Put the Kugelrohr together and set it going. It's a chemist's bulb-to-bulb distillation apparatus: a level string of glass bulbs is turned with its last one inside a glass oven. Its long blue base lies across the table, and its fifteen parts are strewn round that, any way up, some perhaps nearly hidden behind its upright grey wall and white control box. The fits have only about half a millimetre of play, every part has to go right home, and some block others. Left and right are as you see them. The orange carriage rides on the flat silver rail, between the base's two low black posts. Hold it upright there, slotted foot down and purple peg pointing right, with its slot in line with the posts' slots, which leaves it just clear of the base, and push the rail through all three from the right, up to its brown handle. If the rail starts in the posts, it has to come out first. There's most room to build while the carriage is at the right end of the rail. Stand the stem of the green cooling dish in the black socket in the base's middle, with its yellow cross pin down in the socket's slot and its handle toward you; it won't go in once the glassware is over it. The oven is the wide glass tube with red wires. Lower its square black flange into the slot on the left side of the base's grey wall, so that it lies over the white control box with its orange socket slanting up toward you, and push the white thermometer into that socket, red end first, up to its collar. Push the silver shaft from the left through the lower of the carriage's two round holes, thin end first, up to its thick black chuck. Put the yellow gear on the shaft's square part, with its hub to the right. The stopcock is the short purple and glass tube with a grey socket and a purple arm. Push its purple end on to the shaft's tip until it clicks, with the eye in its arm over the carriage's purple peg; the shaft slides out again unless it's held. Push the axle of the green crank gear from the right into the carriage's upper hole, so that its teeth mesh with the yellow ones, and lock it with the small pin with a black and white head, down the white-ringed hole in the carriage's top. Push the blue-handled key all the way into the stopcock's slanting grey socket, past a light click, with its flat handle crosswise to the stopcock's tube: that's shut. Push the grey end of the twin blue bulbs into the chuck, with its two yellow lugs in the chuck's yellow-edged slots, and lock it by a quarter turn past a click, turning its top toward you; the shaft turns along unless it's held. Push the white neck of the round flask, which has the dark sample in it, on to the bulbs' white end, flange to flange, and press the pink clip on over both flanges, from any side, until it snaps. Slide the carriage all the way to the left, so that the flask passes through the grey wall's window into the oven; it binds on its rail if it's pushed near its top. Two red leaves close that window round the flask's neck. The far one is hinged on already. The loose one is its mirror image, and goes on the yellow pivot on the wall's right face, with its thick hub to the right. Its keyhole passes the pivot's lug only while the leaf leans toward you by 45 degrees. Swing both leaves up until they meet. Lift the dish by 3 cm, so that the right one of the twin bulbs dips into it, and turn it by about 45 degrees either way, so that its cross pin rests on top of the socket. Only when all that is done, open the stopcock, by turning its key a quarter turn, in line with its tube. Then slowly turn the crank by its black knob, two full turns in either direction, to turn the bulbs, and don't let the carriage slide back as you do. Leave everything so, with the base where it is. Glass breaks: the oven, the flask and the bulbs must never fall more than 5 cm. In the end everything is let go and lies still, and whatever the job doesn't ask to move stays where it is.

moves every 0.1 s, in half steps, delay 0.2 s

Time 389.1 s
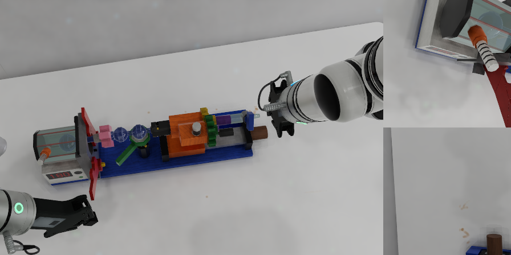C563 R535663339493590542513543410000e543539284 L462673295546587517580451535000e403576238

L508502515
L504498515
L500496514
L500496512
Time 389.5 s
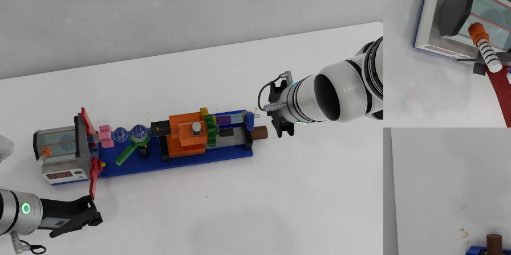C563 R535663339493590542513543410000e543539284 L463675296546587517580451535000e404577239

L502496512
L502496512
L502496510
L501498506
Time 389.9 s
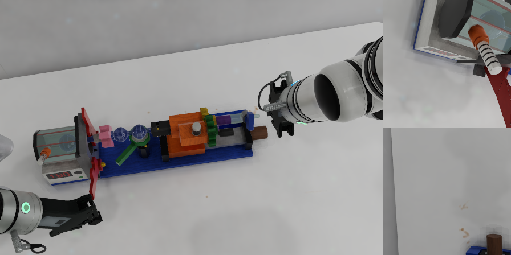C563 R535663339493590542513543410000e543539284 L463675296546587518580451535000e404577239

L499498504
hold
hold
hold
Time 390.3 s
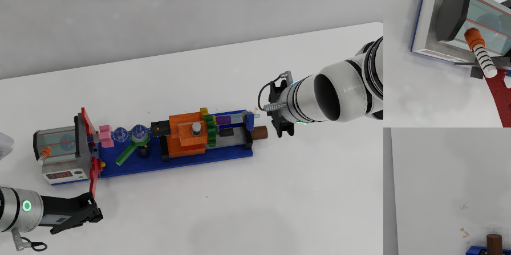C563 R535663339493590542513543410000e543539284 L463674297546587519580451535000e404577239

hold
L498496510
L499492520
L500480526
L500472524
L498470528
L495472530
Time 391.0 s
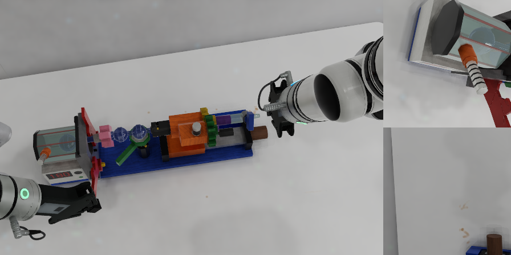C563 R535663339493590542513543410000e543539284 L463672301546587519580451535000e405577241

L497474532
L497476534
L502474541
L503476543
